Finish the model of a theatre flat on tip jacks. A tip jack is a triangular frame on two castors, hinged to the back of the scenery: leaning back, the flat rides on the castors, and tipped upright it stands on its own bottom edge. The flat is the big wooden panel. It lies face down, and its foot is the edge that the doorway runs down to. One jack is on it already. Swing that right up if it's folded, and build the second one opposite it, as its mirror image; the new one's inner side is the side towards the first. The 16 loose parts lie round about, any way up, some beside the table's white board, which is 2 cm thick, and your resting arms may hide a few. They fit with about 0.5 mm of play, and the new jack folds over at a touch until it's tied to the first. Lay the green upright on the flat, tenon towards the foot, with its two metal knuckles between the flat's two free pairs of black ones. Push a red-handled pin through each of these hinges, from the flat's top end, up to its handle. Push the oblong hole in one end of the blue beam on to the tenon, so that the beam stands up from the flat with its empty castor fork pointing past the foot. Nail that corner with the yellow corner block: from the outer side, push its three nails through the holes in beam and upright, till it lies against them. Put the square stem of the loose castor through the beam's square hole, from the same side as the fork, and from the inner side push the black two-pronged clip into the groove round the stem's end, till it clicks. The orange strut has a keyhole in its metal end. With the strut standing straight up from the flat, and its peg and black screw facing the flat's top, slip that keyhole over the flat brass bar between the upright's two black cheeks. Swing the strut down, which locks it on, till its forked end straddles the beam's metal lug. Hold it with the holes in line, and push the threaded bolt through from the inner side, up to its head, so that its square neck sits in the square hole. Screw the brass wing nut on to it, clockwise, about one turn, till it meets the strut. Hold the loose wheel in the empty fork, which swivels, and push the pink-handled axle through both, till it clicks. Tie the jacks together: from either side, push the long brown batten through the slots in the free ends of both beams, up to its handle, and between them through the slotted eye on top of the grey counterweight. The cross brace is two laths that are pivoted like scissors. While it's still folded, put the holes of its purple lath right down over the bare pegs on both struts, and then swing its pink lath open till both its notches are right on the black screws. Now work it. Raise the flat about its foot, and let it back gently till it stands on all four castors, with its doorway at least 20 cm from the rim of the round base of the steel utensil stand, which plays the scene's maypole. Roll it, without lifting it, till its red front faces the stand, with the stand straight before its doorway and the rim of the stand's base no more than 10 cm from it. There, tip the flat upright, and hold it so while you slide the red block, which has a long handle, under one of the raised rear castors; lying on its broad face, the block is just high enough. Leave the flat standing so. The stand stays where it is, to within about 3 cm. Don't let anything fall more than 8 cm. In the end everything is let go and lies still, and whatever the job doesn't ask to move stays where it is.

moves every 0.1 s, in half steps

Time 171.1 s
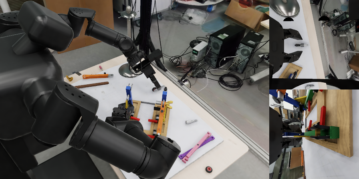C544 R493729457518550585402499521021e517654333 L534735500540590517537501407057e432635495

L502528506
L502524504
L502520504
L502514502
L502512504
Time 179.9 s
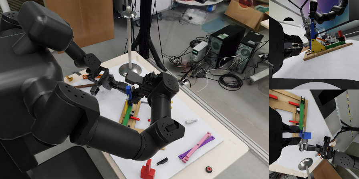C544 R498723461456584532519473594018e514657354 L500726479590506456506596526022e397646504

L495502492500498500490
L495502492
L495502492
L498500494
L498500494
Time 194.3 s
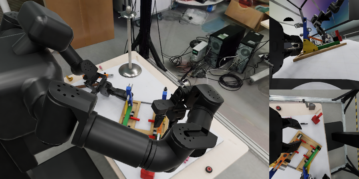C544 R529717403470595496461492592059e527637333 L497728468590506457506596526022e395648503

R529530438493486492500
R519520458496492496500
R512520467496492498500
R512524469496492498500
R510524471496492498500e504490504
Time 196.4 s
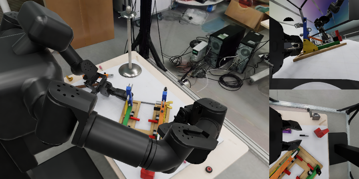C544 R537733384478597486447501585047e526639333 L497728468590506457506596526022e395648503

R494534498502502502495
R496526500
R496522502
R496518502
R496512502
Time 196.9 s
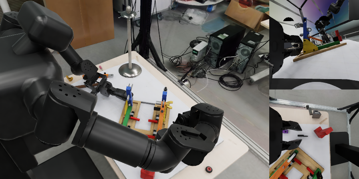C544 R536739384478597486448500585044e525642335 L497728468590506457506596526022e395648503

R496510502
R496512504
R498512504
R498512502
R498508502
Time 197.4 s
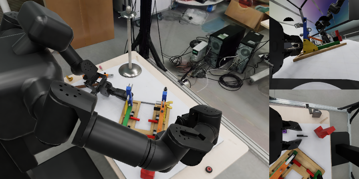C544 R536742384478597486448500585044e524643336 L497728468590506457506596526022e395648503

R498504504500500500460
R498500504500500500460
R498498504500500500466
R498498504500500500485
R498500504500500500490
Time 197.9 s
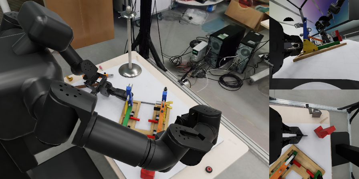C544 R536743384478597486448501585010e524643336 L497728468590506457506596526022e395648503

R498500504500500500490
R498500504502500500490
hold
hold
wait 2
R498454506
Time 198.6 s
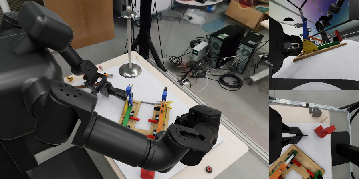C544 R535741384478597486448500585010e525642335 L497728468590506457506596526022e395648503

R497410510500502502490
R495398535504510500490
R486410553506516500490
R477418564508516501490
R477422570508518499490
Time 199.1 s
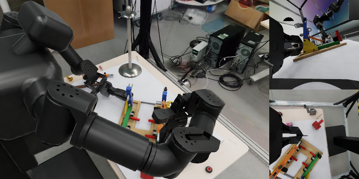C544 R532721394476597492458497591010e527635328 L497728468590506457506596526022e395648503

R480444576508518499490
R480468574510518501490
R477482572508518501490
R483488541504510502490
R479490544506510502490
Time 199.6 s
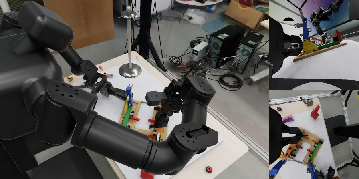C544 R527712411475597503474491596010e527634330 L497728468590506457506596526022e395648503

R480492560508518501490
R475490572508518501490
R483494543504508502490
R483492543504508502490
R482492560506518500490
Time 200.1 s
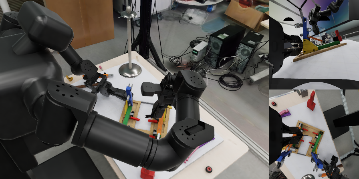C544 R524711423475596510486486598010e527636333 L497728468590506457506596526022e395648503

R471490572508518501490
R479494542506508502490
R483500543506510502490
R482506560506518502490
R471506570508518501490
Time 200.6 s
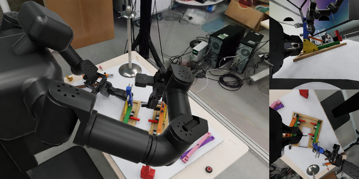C544 R519711440477595520503480598010e526639339 L497728468590506457506596526022e395648503

R473522562506514502490
R476540554506512502490
R480552550504514502490
R484538523500508502490
R483538517500504502490
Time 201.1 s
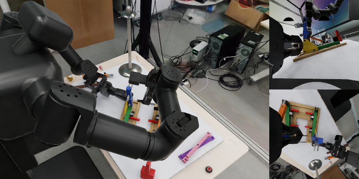C544 R515718452479594528514474596010e523645346 L497728468590506457506596526022e395648503

R490542521502508500490
R481546519500506500490e479530520
R483538515498504502490e481526517
R489520511
R496514506
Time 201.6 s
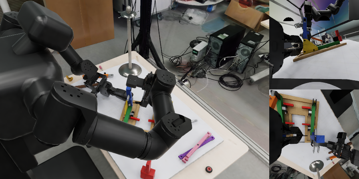C544 R513726456480593529518474595010e520650350 L497728468590506457506596526022e395648503

R496516504
R492518503
R492518501
R492518499
R492518497
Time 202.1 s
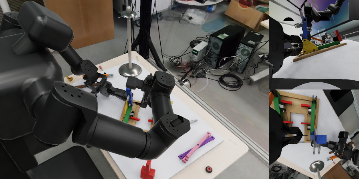C544 R512729457480593530519474595010e519651351 L497728468590506457506596526022e395648503

R490518499
R492518499
R492512497
R496508496
R496506496
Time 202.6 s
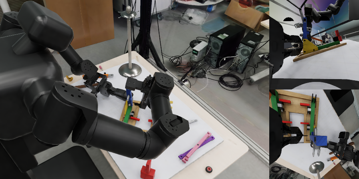C544 R511731457480593530519474595010e518652351 L497728468590506457506596526022e395648503

R496506496
R496506496
R496506496
R496506496
R498504498
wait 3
R494500498
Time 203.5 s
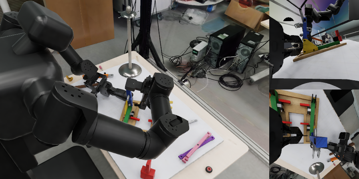C544 R511732457480593529518474595010e518652351 L497728468590506457506596526022e395648503

R488500499
R486502497502502500490
R490502497
R494502496
hold
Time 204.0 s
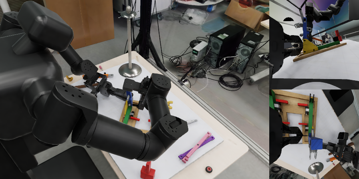C544 R509732457480593530519473594010e518653350 L497728468590506457506596526022e395648503

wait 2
R498500498
R496500498
R494500498
R494500500
R494502500
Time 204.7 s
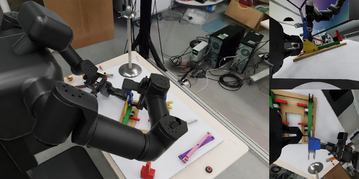C544 R508732457480593530519473594010e518653350 L497728468590506457506596526022e395648503

R492500503
R490498503
R490498501
R492500499
R492502499
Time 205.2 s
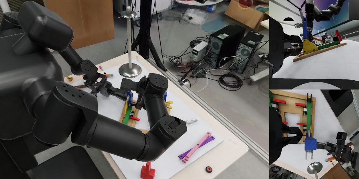C544 R506732457480593531519473594010e517653350 L497728468590506457506596526022e395648503

R494502500
R492502501
R492502501
R494500500
R494500500
R494500500
R494500500
R496502498
R496502498
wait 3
R496504498
R494502500
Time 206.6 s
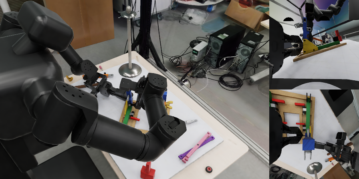C544 R505732457480593531519473594010e517653350 L497729468590506457506596526022e395648503

R492502501
R490502503
R488500503
R486500503
R486500501
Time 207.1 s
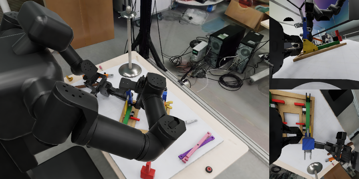C544 R505732457481593530520473594010e517653350 L497729468590506457506596526022e395648503

R484502501
R482502501
R482502503
R482502503
R482502501
R482502501
R482502503
R482502501
R482502501
R482502501
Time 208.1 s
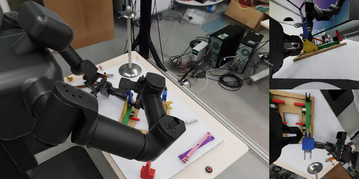C544 R505732457482594530520473594010e517654350 L497729468590506457506596526022e395648503

R482502501
R482502501
R496502500
hold
hold
R498500500500500502515
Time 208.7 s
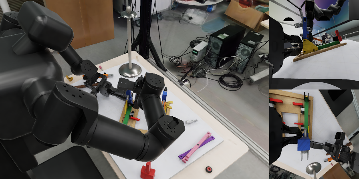C544 R503732458480593531519473594011e517654350 L497729468590506457506596526022e395648503

R498500500500500502515
R498500500500500500513
R506498502500502500506
R506498502
R506498502
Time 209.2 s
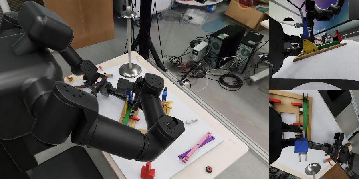C544 R501732457479593530519474595024e517654350 L497729468590506457506596526022e395648503

R508498501
R508496503
R508496503
R508496503
R510496503
R510496503
R508496503
R508496503
R508496503
R506496504
R506494504
R506494504
R504496504
R504496504
R504496502
R504496502
R504496502
R504496502
R504496502
R512468493 L500500500500500500515
R517440485 L500500500500500500515
R521426482 L500500500500500500513
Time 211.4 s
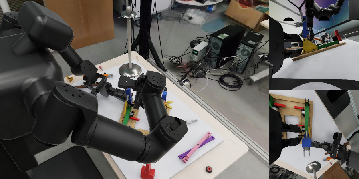C544 R503727455479593530520474595024e518652348 L497729468590507457506596526030e395648503

R511456491 L477494518502496500506
R504484500 L452490532502492502500
L437494543504490504500
L466494527502494502500
L482496525508484505529
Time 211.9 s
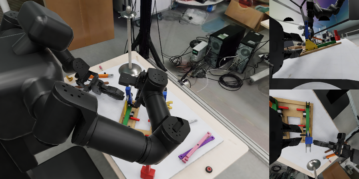C544 R505722454480593530520473594024e520651346 L486729473592511462501596529038e385644505

L484494531515472509529
L478492532515466511522
L480492526515466513509
L482490525513466513500
L482490525511466511500
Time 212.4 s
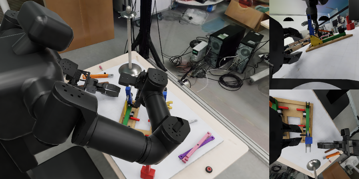C544 R504722454479593530520474594024e520651346 L481729481596526494478589539063e375640505

L480492526509464509500
L478496528507462510500
L478496526505462510500
L482496523505464510500e499530486
L482496525503464508500e503534486
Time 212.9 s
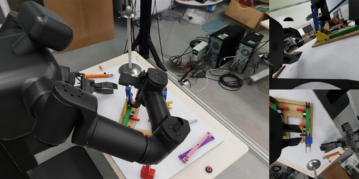C544 R504722454479593530520474594024e520651346 L476729487591535524458584535064e373644503

L480496530498460506500
L480496528496460504500
L480496528494462502500
L478496530492462503500
L480494530492460503500
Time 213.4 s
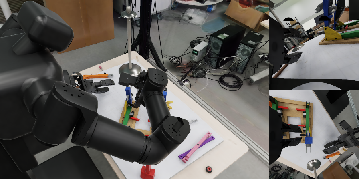C544 R504722454479593530520474594024e520651346 L469729494573542555444582512064e377654498

L482494529490462501500e477548462
L476500532486462499500
L469504538484460497500
L475498538484462495500
L473498540481464493500
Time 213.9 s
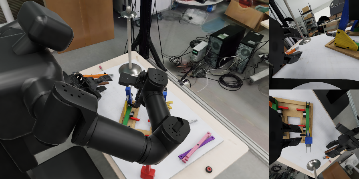C544 R504722454479593530520474594024e520651346 L463729500553550568446582481064e370665487

L473498540481464491500
L475494536479466490500e465520461
L475496534475468490500
L475496534473470488500
L479490536475472484500
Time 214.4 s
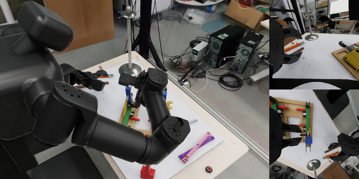C544 R504722454479593530520474594024e520651346 L458730506540561568460579453064e362668480

L477492536475476482500e446508446
L475492538475476482500e443506440
L467498539473478484500
L473492538472480480500
L471490542472482478500
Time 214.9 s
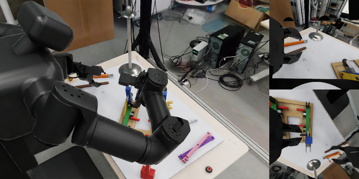C544 R504722454479593530520474594024e520651346 L453730512541573555485565425064e349669465

L471492542472484478500
L469492542474486478500
L469496540474488476500
L467498541474492476500
L467498543474492476500
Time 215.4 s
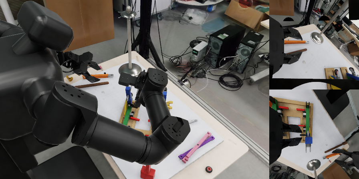C544 R504722454479593530520474594024e520651346 L448729518555575537502543410064e341668452

L467498543474494476500
L469498540474496474500
L469500540476498474500
L471500538478500472500
L480500532489498483500
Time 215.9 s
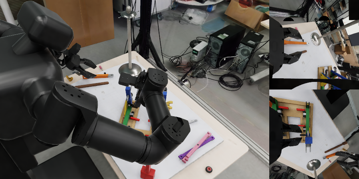C544 R504722454479593530520474594024e520651346 L442729523572566520509520402064e341669448

L482502529489498487500
L492494521485502481500
L484498529487500481500
L490498523493500488500
L492498521495498492500
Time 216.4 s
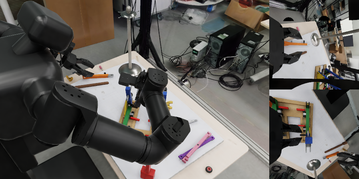C544 R504722454479593530520474594024e520651346 L440729526580558512508509401064e343671450

L495492518493500486500
L492496521491500485500
L490498523491500487500
L492496523493500488500
L495496518496498494500
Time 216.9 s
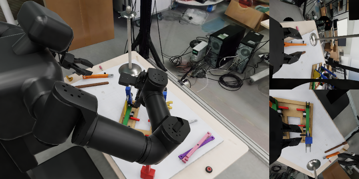C544 R504722454479593530520474594024e520651346 L438729528586550506506501400064e346672453

L499496514
L501492510
L501492510
L501494510
L501494510
L501494510
L501494510
L501494510
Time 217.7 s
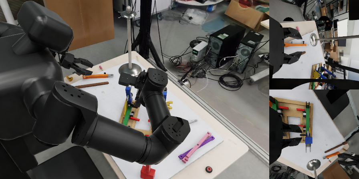C544 R504722454479593530520474594024e520651346 L438729528586550506507500400064e347672453

L501494510
L500498506
hold
hold
hold
L512520503500500500484
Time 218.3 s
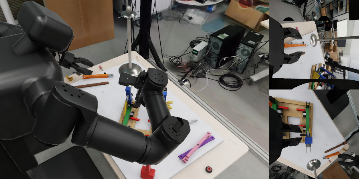C544 R504722454479593530520474594024e520651346 L439729529587550506507500400062e347673454

L522536504500500500484
L524540500500500500487
L518530501502500500495
L516526501
L514522501
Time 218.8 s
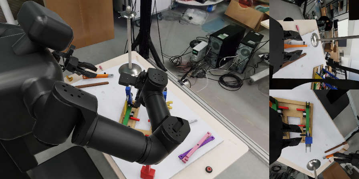C544 R504722454479593530520474594024e520651346 L443736530587550507507501400049e352675456

L512518499
L508514499
L506512500
L506512500
L508512497
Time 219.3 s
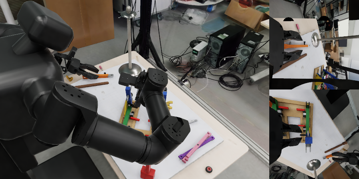C544 R504722454479593530520474594024e520651346 L445739530587550507507501400049e355676457

L508512497
L506510500
L502506500500500500460
L502502500500500500460
L502500498500500500460
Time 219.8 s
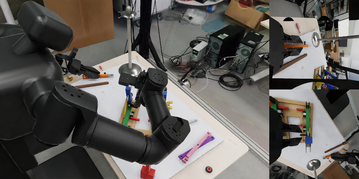C544 R504722454479593530520473594024e520651346 L446741530587550507507501400018e356677458

L502500498500500500479
L500502498500500500487
L500502498500500500487
L500502498500500500487
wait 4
R496490504501496508519 L503472492502502502490
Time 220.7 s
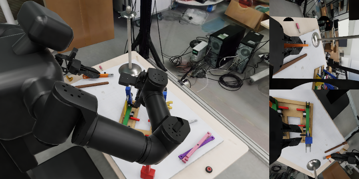C544 R504722454479593530520473594024e520651346 L446741530587549507507501400014e356677458

R492480507503492518519 L505442486504506502490
R499476510506494520515 L507426483506508500490
R497476510506494522506 L511446463512514503490
R493474513506492524500 L518466440518520505490
R497478510504494520500 L518480444516518505490
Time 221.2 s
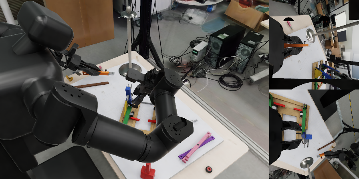C544 R501715456458585531517474595043e520650348 L449728521585552502496510401014e348673454

R491510515501498510500 L520480442516520505490
R479540520 L521478436518524505490
R473544516 L520480444516520503490
R478540504 L518482444516518503490
R484530503 L521480436518522505490
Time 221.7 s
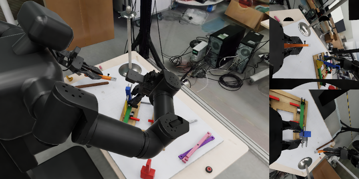C544 R498721460456584532518473595043e517652353 L454724507583556496479525406014e344670452

R486526501 L520480442516520505490
R490516499 L510488469542534499490
R496510496 L501496490572552495490
R496508494 L496504498580558494490
R496508494 L498504500580558494490
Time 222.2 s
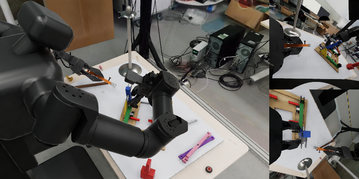C544 R497722461456584532518473595043e517653354 L456722501582557493449568448014e341665460

R496508496 L500500502580556494490
R496508496 L500496502580556494490
R496508494500500500460 L500492502580558494490
R496508494500500500460 L504488502580558492490
R496510494498498500467 L516478475554542496490
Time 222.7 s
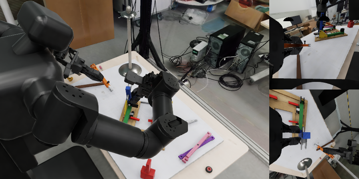C544 R497723460455584532518473595018e517653353 L456723501581558493447578533014e341660469

R498508498498498500483 L524472442526528502490
R498508498500500500482 L520478442516520503490
R496508498500500500482 L520480442516520505490
R496508498 L521480436518522505490
R496506496 L522480442514520503490e506502506
